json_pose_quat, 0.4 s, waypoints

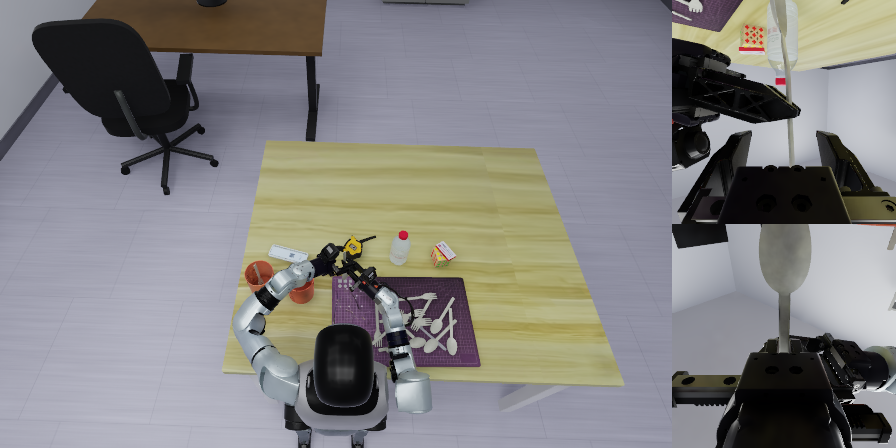R 369 26 197, 61 75 24, -78 63 0, 9. L 373 22 222, 58 -75 -31, 79 62 -1, 55. Camera -184 20 1184, 57 4 -82, 9 -100 1
{"right": {"position": [0.369, 0.026, 0.197], "rotation": [0.711, -0.266, 0.557, 0.338], "gripper": 0.009}, "left": {"position": [0.373, 0.022, 0.222], "rotation": [0.525, 0.352, 0.730, -0.261], "gripper": 0.055}}

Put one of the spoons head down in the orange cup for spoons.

{"right": {"rotation": [0.711, -0.267, 0.557, 0.337], "gripper": 0.000}, "left": {"rotation": [0.526, 0.354, 0.729, -0.257], "gripper": 0.000}}
